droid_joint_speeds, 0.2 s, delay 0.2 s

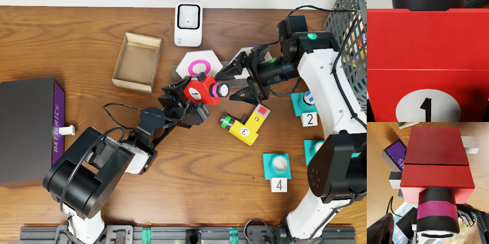R joints 3 110 96 -73 -54 36, 361 -87 214, -2 81 -59, -50 -52 -69, 70. L joints -32 109 33 70 9 43, 378 -10 138, 76 -64 -12, -53 -50 -68, 76. Camera 26 34 900, 33 -2 -94, 0 -100 2

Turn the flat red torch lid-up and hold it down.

[0.06, 0.01, -0.05, 0.15, 0.00, 0.10, 0.30, 0.00, 0.00, 0.00, 0.00, 0.00, 0.00, 0.65]
